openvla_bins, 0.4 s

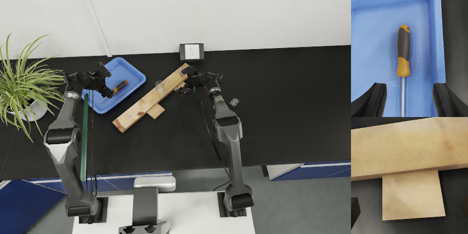R 55 -168 1129, -45 -2 89, 73 -58 36, 96. L -337 -149 1029, 21 -3 98, 70 70 -13, 46. Camera 968, 0 -47 -88

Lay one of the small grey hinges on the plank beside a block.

164 137 131 107 163 169 129 128 128 128 128 128 128 122
